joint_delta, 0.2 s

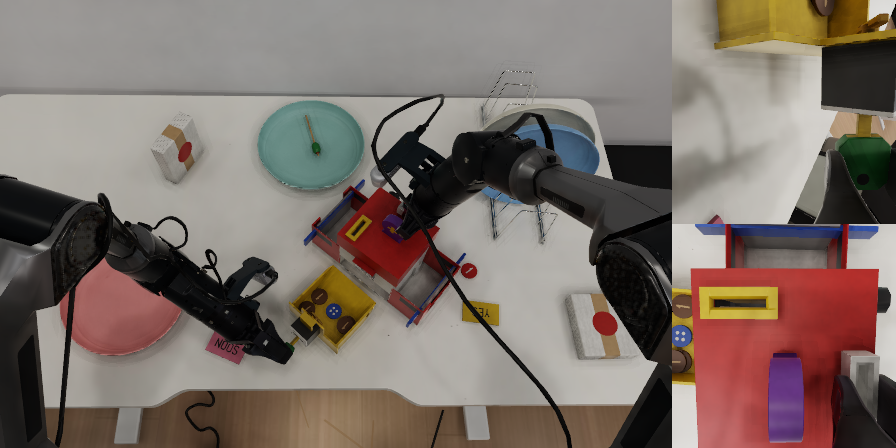R joints 20 111 -68 13 35 -41, 371 -134 142, 17 21 -96, 77 -63 0, 15. L joints -18 128 -45 -72 52 88, 183 68 58, -37 -67 -64, -45 -47 76, 27. Camera -2 1 854, 44 -2 -90, -1 -100 2

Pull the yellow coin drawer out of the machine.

R500501501497502509485 L499494513503507495473
